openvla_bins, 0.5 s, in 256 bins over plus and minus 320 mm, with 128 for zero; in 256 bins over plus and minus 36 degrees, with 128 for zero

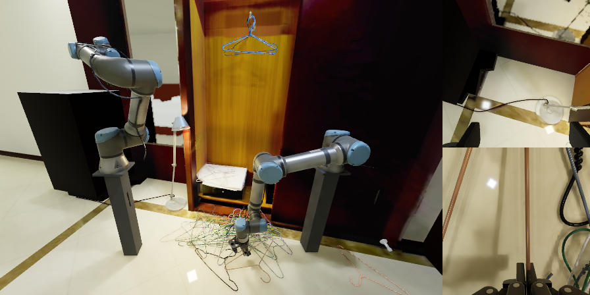R 160 725 1206, 13 87 48, -45 -38 81, 4. L -701 -406 1244, -2 64 77, 100 0 4, 88. Camera 1149, 1 -94 -35

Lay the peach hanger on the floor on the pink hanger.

128 99 117 128 128 128 1 128 128 128 128 128 128 255
